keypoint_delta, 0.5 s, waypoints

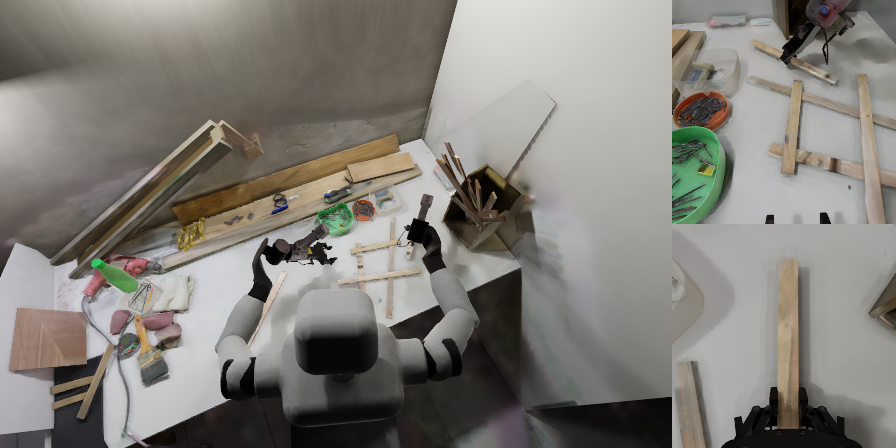R 315 1286 720, 19 85 49, 93 0 -36, 18. L -43 1227 587, 70 65 29, 37 0 -93, 45. Camera 1311, -2 86 51, 100 2 0

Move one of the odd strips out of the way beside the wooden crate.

R498509500513500494488500504 L530505516497501491508502485
